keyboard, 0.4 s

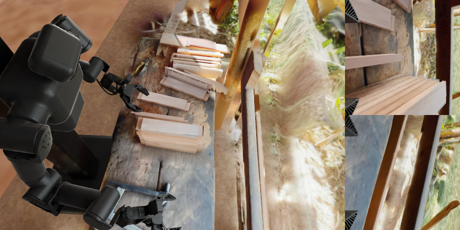R 35 996 131, 81 57 14, 19 -3 -98, 108. L -135 1000 690, 80 56 -22, -24 -4 -97, 108. Camera 1156, 0 85 53, 100 0 0

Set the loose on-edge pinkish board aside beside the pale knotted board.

L> d5 f5 s3 i1 q1 j6 x10
